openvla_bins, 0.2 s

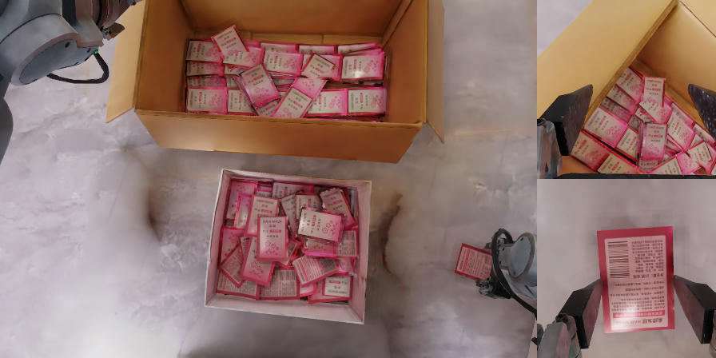R 409 165 624, 25 22 94, -32 94 -13, 58. L -192 -251 480, 0 -42 91, 78 -57 -27, 75. Camera 713, -4 -14 -99

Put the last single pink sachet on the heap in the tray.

128 128 127 128 128 127 125 128 128 128 128 128 128 192
